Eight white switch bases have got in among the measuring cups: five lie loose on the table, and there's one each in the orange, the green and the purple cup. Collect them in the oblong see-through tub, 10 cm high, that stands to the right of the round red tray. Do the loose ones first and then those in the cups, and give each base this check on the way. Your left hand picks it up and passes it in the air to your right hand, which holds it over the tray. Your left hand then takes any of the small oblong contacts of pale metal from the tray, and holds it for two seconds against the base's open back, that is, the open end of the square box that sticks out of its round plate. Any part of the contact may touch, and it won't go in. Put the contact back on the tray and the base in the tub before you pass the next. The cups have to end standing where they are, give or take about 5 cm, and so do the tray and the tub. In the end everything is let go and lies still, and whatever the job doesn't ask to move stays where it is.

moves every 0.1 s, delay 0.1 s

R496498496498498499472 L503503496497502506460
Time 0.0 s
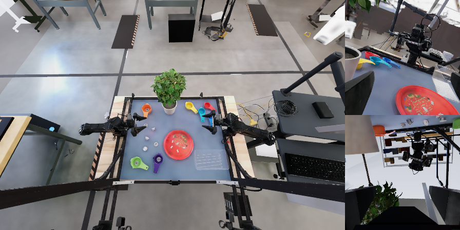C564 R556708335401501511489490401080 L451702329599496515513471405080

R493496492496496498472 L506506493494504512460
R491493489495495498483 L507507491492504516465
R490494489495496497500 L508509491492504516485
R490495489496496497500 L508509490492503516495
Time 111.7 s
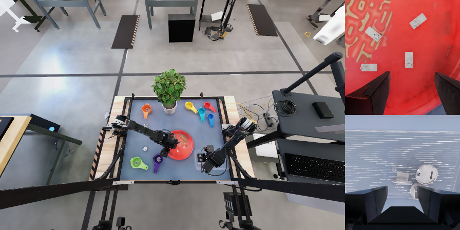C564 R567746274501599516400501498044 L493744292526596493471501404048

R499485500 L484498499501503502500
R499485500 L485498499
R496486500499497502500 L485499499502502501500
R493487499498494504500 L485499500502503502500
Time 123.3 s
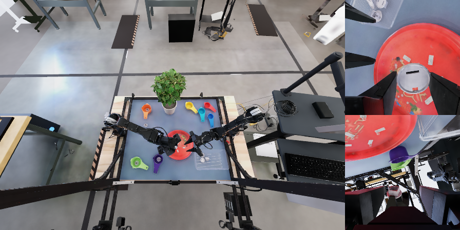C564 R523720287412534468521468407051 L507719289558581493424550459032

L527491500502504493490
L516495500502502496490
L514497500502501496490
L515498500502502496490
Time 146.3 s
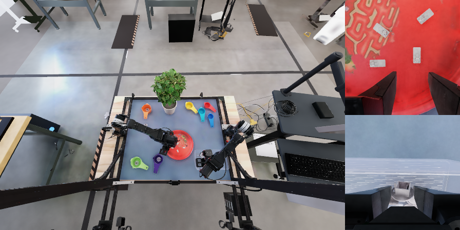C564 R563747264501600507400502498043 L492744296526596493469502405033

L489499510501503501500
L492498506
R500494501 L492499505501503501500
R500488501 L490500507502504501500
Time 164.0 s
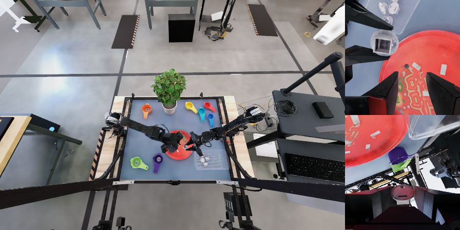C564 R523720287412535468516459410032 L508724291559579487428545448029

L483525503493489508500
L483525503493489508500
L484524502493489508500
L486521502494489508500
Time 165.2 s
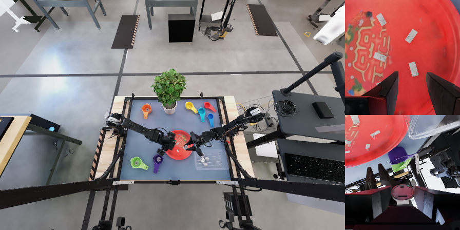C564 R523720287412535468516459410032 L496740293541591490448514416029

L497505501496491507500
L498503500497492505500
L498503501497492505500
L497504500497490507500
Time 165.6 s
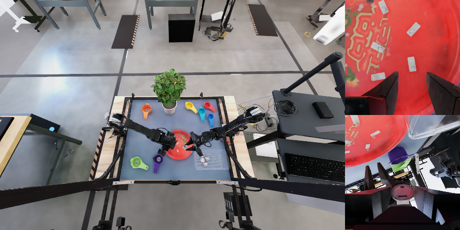C564 R523720287412535468516459410032 L495741293536593491456508410029

L497504501496487508500
L497504500496486508500
L498503500498492505500
L499500500499497501500
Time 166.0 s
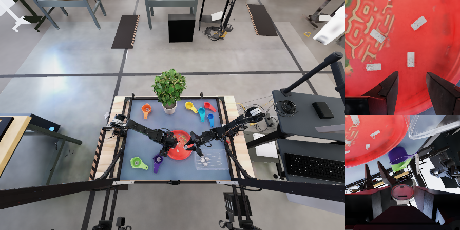C564 R523720287412535468516459410032 L494743293528596493473500404029

hold
hold
hold
hold
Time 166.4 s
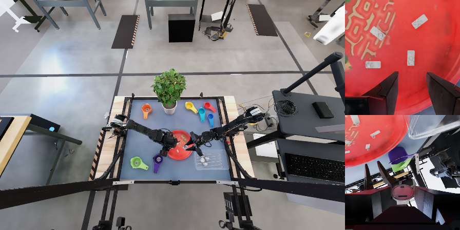C564 R523720287412535468516459410032 L494743293528596493472501404029

L505506499500501500492
L509513498500501500492
L508515498500500500494
L506513498
L503510499
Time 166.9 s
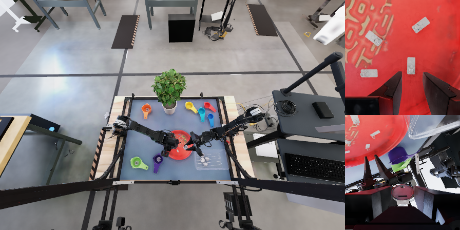C564 R523720287412535468516459410032 L496748292528596492472500404021

L502509499
L501507500
L500506500
L500505500
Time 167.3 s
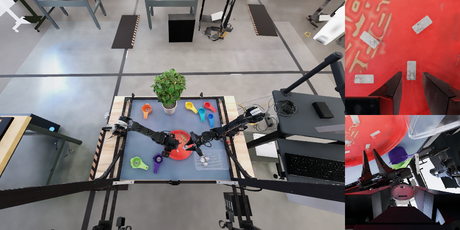C564 R523720287412535468516459410032 L497751292528596492471501404021

L500504500
L500502500500501500480
L500501500500501500480
L500501501500500500490
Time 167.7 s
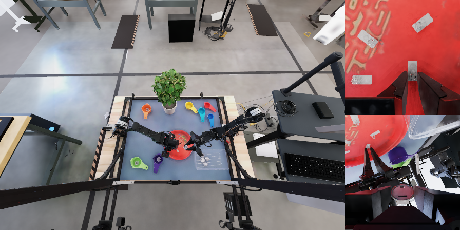C564 R523720287412535468516459410032 L497752292528596492471501404008

L500501500500500500494
L500500500500500500494
L500500500500500500494
L501491500500502499494
L501481501500504498494
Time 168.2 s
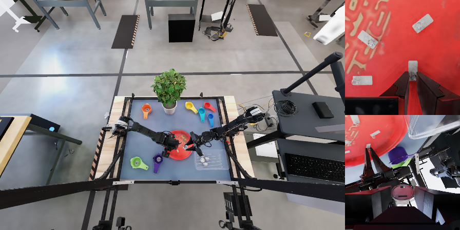C564 R523720287412535468516459410032 L497751292528596492471501404008

L506474502500510494494
L510472503499515491494
L513472503500517489494
L515472504500517488494
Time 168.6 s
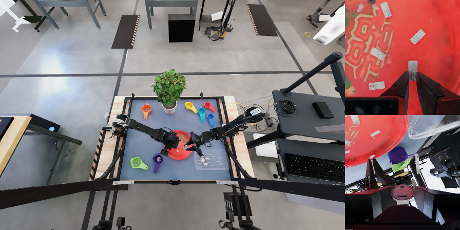C564 R523720287412535468516459410032 L499742293534593486457503410008

L515472504501517488494
L515472504501516488494
L515472504501515488494
L514472504501516487494
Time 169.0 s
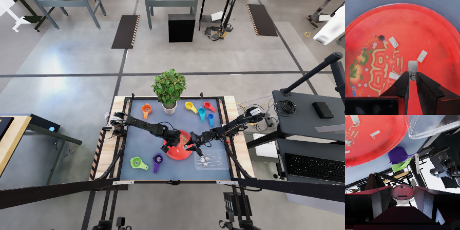C564 R523720287412535468516459410032 L506731295545586476437512423008

L513474504502515486494
L512477503503515486494
L510481503503514486494
L509483502503514486494
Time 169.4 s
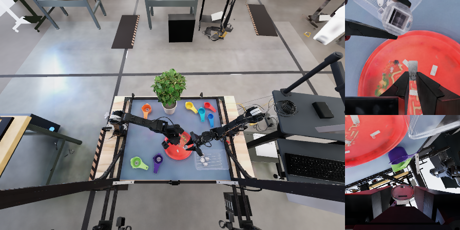C564 R523720287412535468516459410032 L511722297555577467426527439008

L508485502504514485494
L507486502504513485494
L505489502504512485494
L504491501504512485494
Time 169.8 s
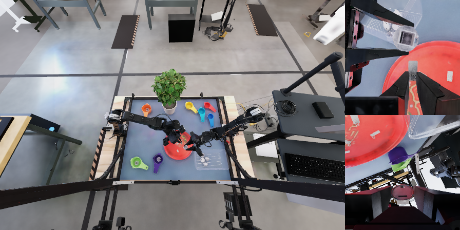C564 R523720287412535468516459410032 L514717298563567460423545454008

L504493500505512484494
L503493500505512483494
L502495501503507490494
L501497501501502497494
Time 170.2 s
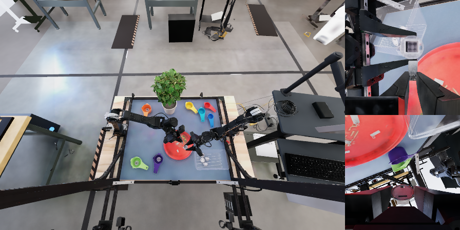C564 R523720287412535468516459410032 L516715298568556453428562469008

hold
hold
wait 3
L502498491
L503496484
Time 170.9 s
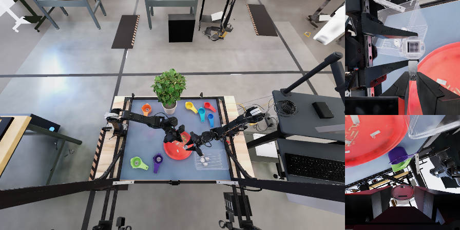C564 R523720287412534468516459410032 L516715297568556453428561468008

L503496487
L504499490
L505500490
L504500492
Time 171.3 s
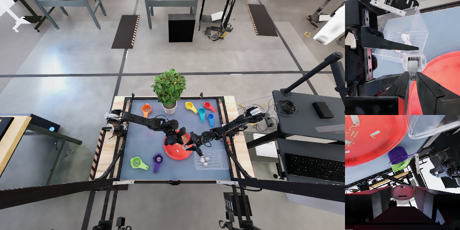C564 R523720287412534468516459410032 L517714292568556453428561469008

L504502495
L506504498501499500494
L504503497
L503502498
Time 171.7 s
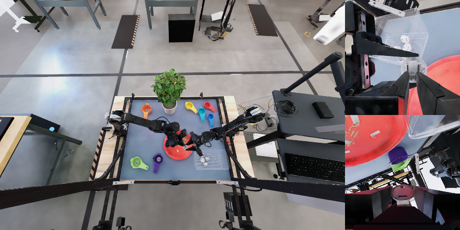C564 R523720287412534468516459410032 L519715290568557454428562469008

L503503499
L503502499
L502503499
L503503499
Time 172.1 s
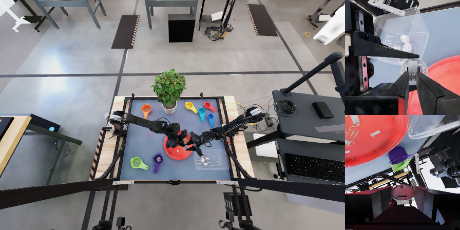C564 R523720287412534468516459410032 L520716290568557454428562469008

L504503499
L504503499
R499498500 L502503499
R499498501 L500502500
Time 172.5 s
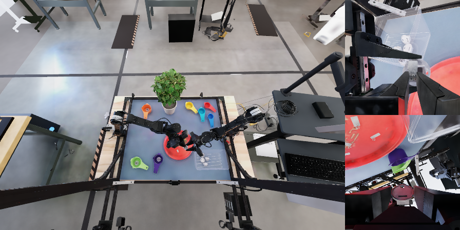C564 R524721286412536468516459410032 L521717289569556454428562469008

R499498501 L500503501
R499498501 L500502501
R499498500 L500502501
L500502500
R499498500 L500502500
L500502500
L500502500
L500502500
L500502500
L500503500
L500503500
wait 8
L500502500
L500503500
L500503500
L500503500
L499502500
L495498501
L491495502
L489498502499499503494
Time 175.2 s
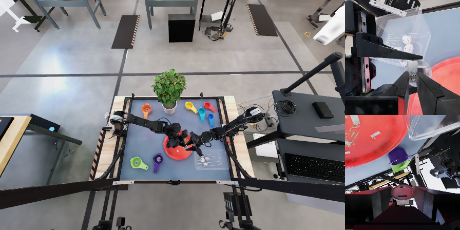C564 R523720287411534468516459410032 L520716290569557454428562469008

R501502499 L488502502498497504494
R507504498503499498490 L488507502498495506494
R513505496506498497490 L490510502498494508494
R512504497506498497490 L493510501498495507494
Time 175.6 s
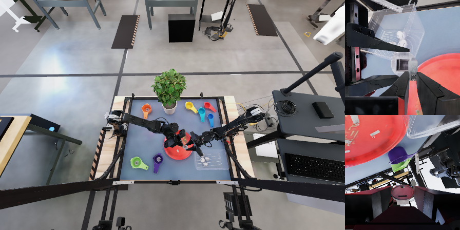C564 R525720286412537469516461409032 L515718291567561457425555463008

R512503497508497497490 L493511501497494508494
R513504497509497497490 L492511501497493509494
R515504496510496497490 L492513501497492510494
R509502497506498498490 L495509500498495507494
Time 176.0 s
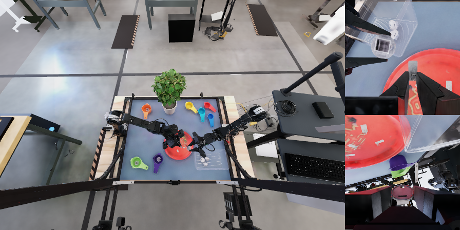C564 R530721285415543469520471406032 L512722291563567461423545454008

R509502497507497498490 L496508501498494507494
R512503497509496497490 L494511500497492509494
R512503497509496497490 L494511501497492509494
R512504497510496496490 L494511502497491509494
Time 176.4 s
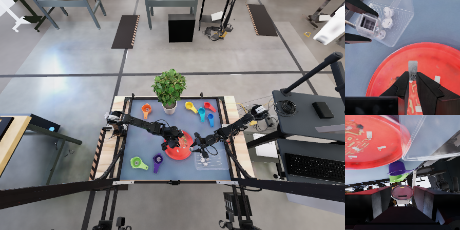C564 R534722284418550470524481405032 L510725291559573465424535445008

R513503496511494496490 L493512501497490511494
R512503496510494496490 L494511501498490510494
R512503497511494496490 L494510500498490509494
R513503496512493495490 L493511501498489510494
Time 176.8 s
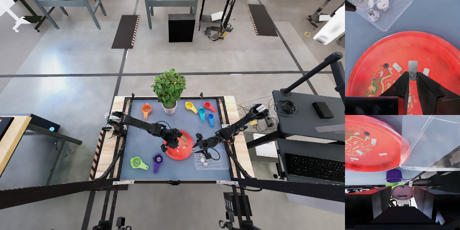C564 R539723282423558472530493405032 L507729291554579470428524435008

R509503498508496497490 L495507501498493507494
R509502498508495497490 L496507501499492506494
R512502497510493495490 L495511501499490508494
R515503496513491494490 L492513501498487510494
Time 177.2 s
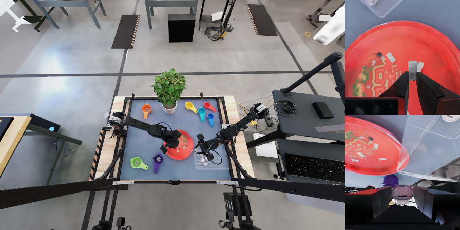C564 R543724281429565473538504408032 L505733292548584476435515425008

R515504496513490494490 L492514501498486511494
R509503498508494496490 L495508501499492506494
R509502497508493496490 L495508500499492505494
R512503496510491495490 L494511501499490507494
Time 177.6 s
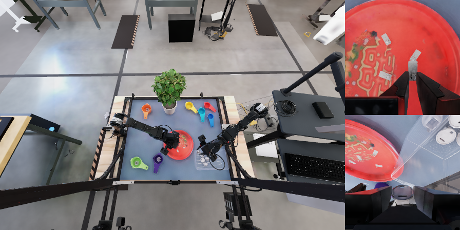C564 R547724280436572475548513413032 L503736292543588480445508417008

R510502498508493496490 L496507500499492506494
R510502498508493495490 L495509501500493506494
R512502497510491494490 L494511501500491506494
R509503498507493496490 L495508500500493504494
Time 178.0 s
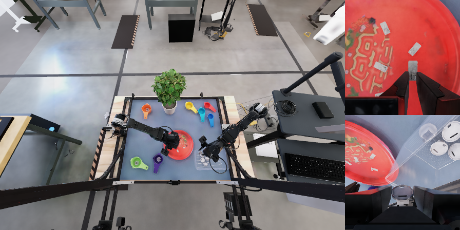C564 R552725279445580478560520422032 L500741292536592485456503410008

R509503498507493496490 L495508501500493504494
R512503497509491494490 L494510501500492505494
R510502497507493495490 L495509500500494504494
R509501497506492495490 L496509501500494504494
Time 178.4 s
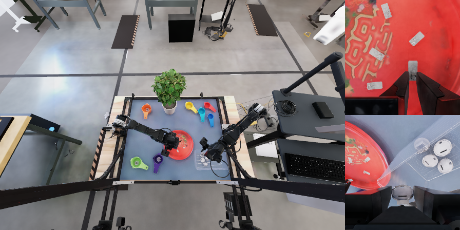C564 R556726278452586481569524432032 L498744292532594489466501406008

R512502497508490494490 L495510501500493504494
R509502498506492496490 L496508501500495503494
R510502497506492495490 L497508501500496502494
R512502497507490494490 L496510500501496502494
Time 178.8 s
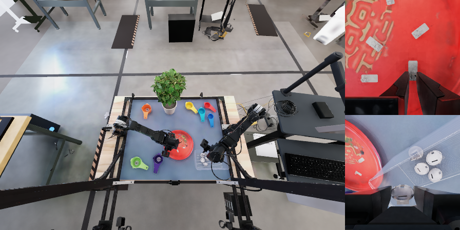C564 R559726277459590484577525441032 L497747292530595491471500404008

R510502498505492495490 L497508500501497502494
R510503498505492495490 L499505500
R512503496507490494490 L500505501
R512503496506490494490 L499507500
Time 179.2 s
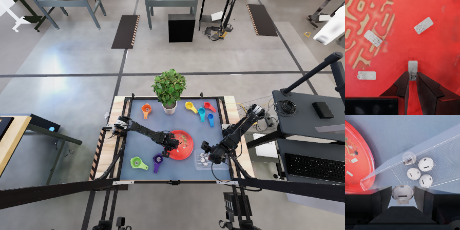C564 R564727277468594487586523454032 L497749293528596494475501403008

R512505497506489493490 L500506500
R513507497506488493490 L500504500
R511506497505490494490 L500503500
R510507497505491494490 L499502500
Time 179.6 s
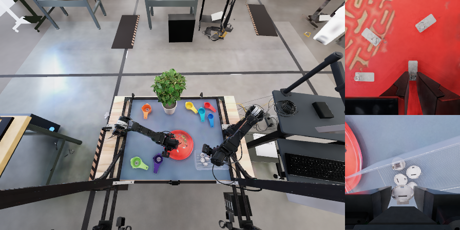C564 R569728275478597490594518470032 L496751293528596494475501403008

R511509497505490493490
R510508498504490494490
R508509498503491494490 L500500500500500500514
R508512498504491494490 L500500500500500500513
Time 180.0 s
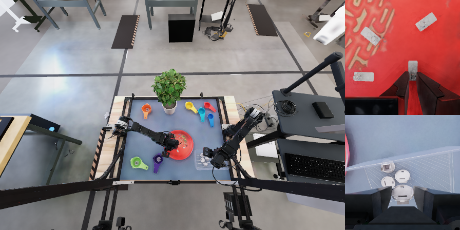C564 R572732275487599494598511482032 L496752293528596494475501403009

R507513498504490494490 L500500500500500500510
R507514499503490494490
R504509499502494496490
R504509500502496497490 L499495500
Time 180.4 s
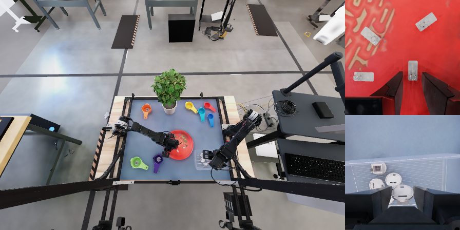C564 R575736274496600497600504495032 L496752293528596494475501403019

R504512499502495497490 L499489499
R505516500502494496490 L499486499
R504513500501495496490 L500488499
R503511500501498498490 L496490496500499501500
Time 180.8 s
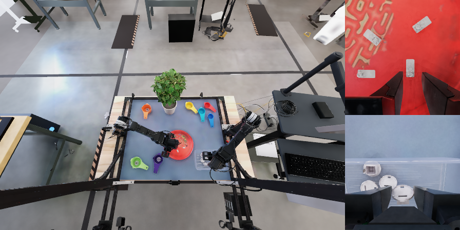C564 R576741274500600499600500500032 L496747292528596493474501403019

R502511500 L493491493500497502500
R501513500500499499490 L491491491500497503500
R501513500 L491491492500497503500
R501509501 L494494495
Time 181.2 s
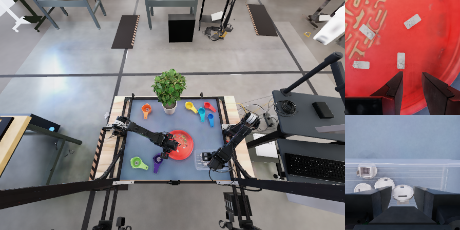C564 R576745274501600499600499501032 L493744289525597494477500403019

R501504500500500500514 L494496494501498502507
R501501501501500500512 L491497492501497503507
R501501501501500499510 L489496490501497503505
L489496490501496503500
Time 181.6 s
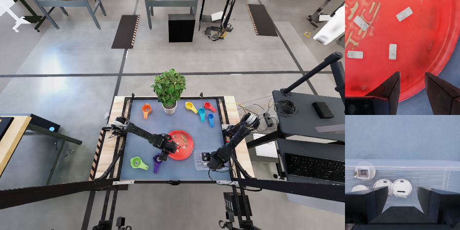C564 R577746274501600499600499502043 L489742286522598497481501402026

R499495500500501501500 L490496491501496503500
R498488500499503502500 L490496491501496504500
R498485501499503502500 L490496491501496504500
R498485501499503502500 L489497491501495504500
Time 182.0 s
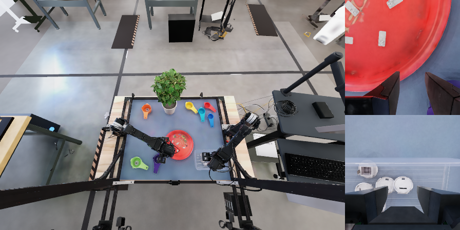C564 R576743274499600497600501499043 L485740282517599499486502401026

R498486501499504502500 L490497490501495504500
R497485500499504502500 L490497490501496504500
R497485501499503502500 L490497491501496504500
R496486501499505503500 L489497491501495504500
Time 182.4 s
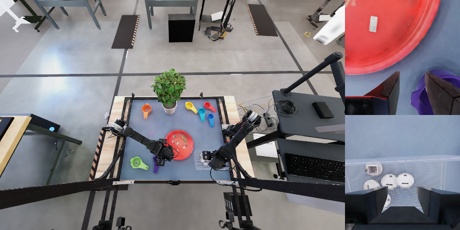C564 R575737274496600496600504494043 L481739278512599502492503400026

R495486502498507505500 L489497491502495504500
R495489502498507504500 L492497493502496503500
R494490502498507504500 L492498492501497503500
R491490503497509505500 L491498492501496504500
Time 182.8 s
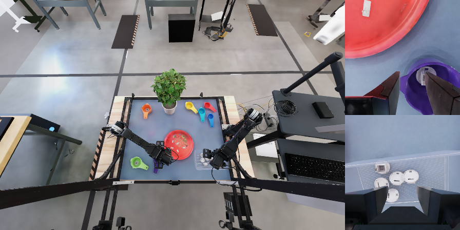C564 R573732275490599494599509485043 L478738275507600505497505400026

R490489503496510506500 L489498491502496504500
R493492502497507505500 L491498492501497503500
R492493503497507505500 L493499493501497502500
R489493503496509505500 L494498494501496503500
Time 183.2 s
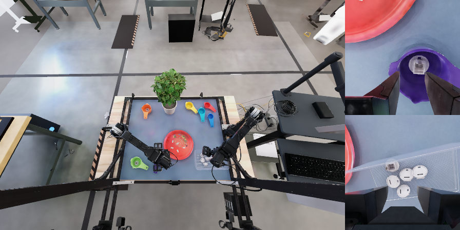C564 R569729275481598491595516474043 L474737272502600507501507400026

R487494504495511506500 L494499494502496503500
R486496504495511506500 L494500495502496503500
R486497504495511506500 L495500495501496503500
R486497504494511506509 L496500496501497502500
